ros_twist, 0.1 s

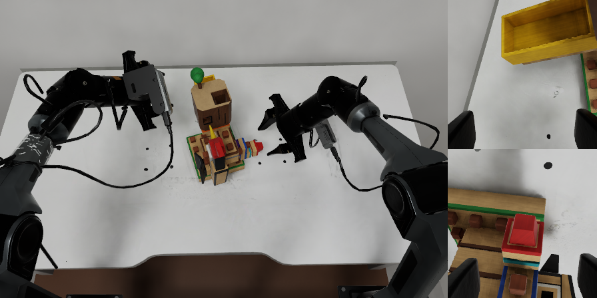R 375 -104 127, 1 52 -86, -94 -29 -19, 60. L 447 137 238, 50 -51 -70, -87 -24 -44, 65. Camera -1 4 850, 44 0 -90, -2 -100 -1

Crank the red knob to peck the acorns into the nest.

right_twist: {linear: {x: 0.003, y: 0.001, z: -0.014}, angular: {x: 0.00, y: 0.00, z: 0.00}}
right_gripper: {position: 0.061}
left_twist: {linear: {x: 0.000, y: 0.000, z: 0.000}, angular: {x: 0.00, y: 0.00, z: 0.00}}
left_gripper: {position: 0.065}
